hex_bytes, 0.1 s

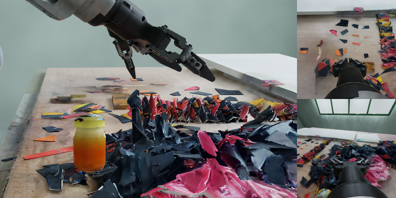R 76 115 777, 75 58 33, 40 0 -92, 102. L -39 220 1451, 35 93 5, 17 -1 -99, 9. Camera 284, 0 20 98, 100 -1 0

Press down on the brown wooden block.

80080080080080080000080F7DD8197C07F28CC7FD
